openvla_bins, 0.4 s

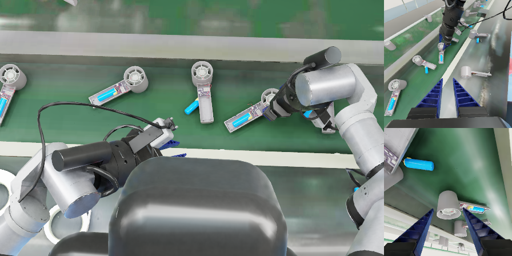R 210 -72 1220, -17 9 98, -63 76 -18, 74. L -27 45 1006, 70 -16 70, 50 81 -31, 28. Camera 1143, 0 -36 -93

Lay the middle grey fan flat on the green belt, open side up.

128 126 121 127 128 128 190 128 128 128 128 128 128 71
